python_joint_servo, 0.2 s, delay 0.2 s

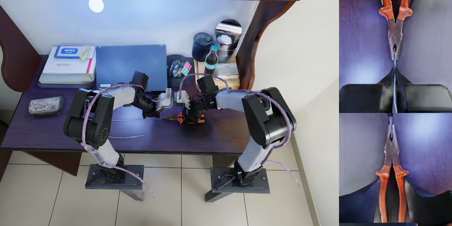R joints 25 99 48 -14 -42 -56, 266 -27 25, 0 74 -68, 100 0 0, 45. L joints -16 94 48 -29 39 68, 265 91 30, 2 -67 -75, -100 -3 -1, 1. Camera -162 29 858, 47 1 -88, 3 -100 0
right.servo_j([0.430, 1.728, 0.834, -0.249, -0.735, -0.972])
right.gripper.move(0.045)
left.servo_j([-0.272, 1.644, 0.833, -0.499, 0.687, 1.180])
left.gripper.move(0.001)

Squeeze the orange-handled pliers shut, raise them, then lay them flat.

right.servo_j([0.427, 1.728, 0.835, -0.252, -0.735, -0.962])
right.gripper.move(0.000)
left.servo_j([-0.274, 1.642, 0.830, -0.498, 0.711, 1.175])
left.gripper.move(0.042)
